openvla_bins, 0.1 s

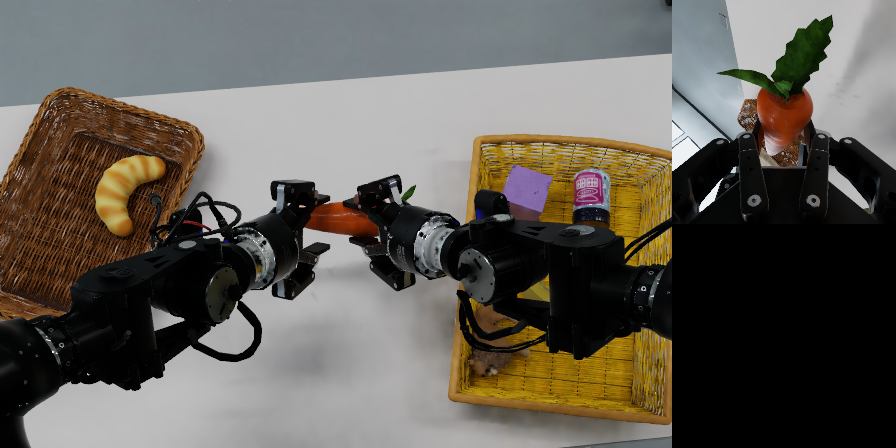R 26 -4 1065, -53 -18 83, 16 94 30, 46. L -19 -1 1060, 47 -24 85, 1 -96 -28, 60. Camera 1167, 0 -35 -94

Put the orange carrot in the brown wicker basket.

128 128 128 128 128 128 1 128 127 127 128 128 128 54
